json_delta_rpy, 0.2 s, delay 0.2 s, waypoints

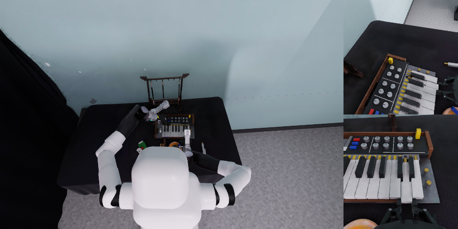R 470 -126 33, 84 -1 -54, -2 -100 -1, 19. L 567 2 133, 23 -67 -70, -95 -32 0, 29. Camera -148 -30 1257, 57 1 -82, -1 -100 -1

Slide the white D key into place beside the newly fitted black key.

{"right": {"position": {"x": 1.7, "y": 0.1, "z": 0.5}, "rotation": {"roll": 0.0, "pitch": 0.6, "yaw": -0.1}, "grip": 0.00}, "left": {"position": {"x": 0.0, "y": -0.1, "z": 0.2}, "rotation": {"roll": 0.0, "pitch": 0.1, "yaw": 0.0}, "grip": 0.42}}
